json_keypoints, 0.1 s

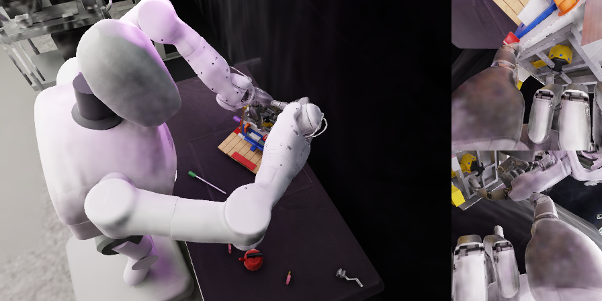R 571 3 304, -21 72 -66, -92 8 39, 67, tips -61 -55 199, -57 -135 199, -27 -77 96, -7 -80 91, 11 -88 81. L 542 42 190, 8 -25 -97, 89 45 -4, 60, tips -56 61 196, -55 132 197, -27 77 97, -6 80 92, 12 87 83. Camera 120 -559 1063, 22 52 -83, 92 -40 -1
{"right": {"points": [596.7, -84.1, 382.8, 610.9, -0.8, 287.1, 531.3, 6.6, 321.1], "thumb": [-60.8, -55.2, 198.8], "index": [-57.3, -134.7, 199.0], "middle": [-27.1, -77.3, 96.4], "ring": [-6.6, -79.8, 91.0], "little": [11.0, -87.9, 81.0]}, "left": {"points": [532.9, 72.0, 306.1, 578.4, 60.1, 188.6, 506.6, 24.4, 191.9], "thumb": [-55.8, 60.7, 196.4], "index": [-55.1, 131.9, 197.1], "middle": [-27.2, 77.1, 97.2], "ring": [-6.5, 80.5, 92.4], "little": [12.0, 87.3, 83.3]}}

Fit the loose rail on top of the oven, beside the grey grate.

{"right": {"points": [596.7, -84.0, 382.7, 612.2, -1.1, 286.4, 530.0, 6.5, 321.4], "thumb": [-60.8, -55.3, 198.8], "index": [-57.2, -134.5, 199.0], "middle": [-27.0, -77.2, 96.6], "ring": [-6.6, -79.9, 90.9], "little": [11.0, -88.0, 80.9]}, "left": {"points": [530.6, 78.1, 321.9, 578.0, 67.0, 204.4, 502.3, 29.3, 207.8], "index": [-55.5, 132.8, 197.1], "little": [12.0, 87.4, 83.1]}}
